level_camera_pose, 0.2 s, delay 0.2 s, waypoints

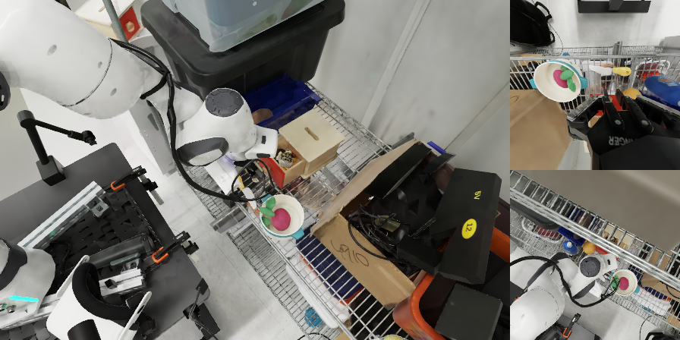R -9 755 440, 14 98 12, -62 -1 79, 25. Camera 855, 0 86 51, 100 0 0
R498689360514598512438499579025

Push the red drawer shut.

R506699366517598512441501581000
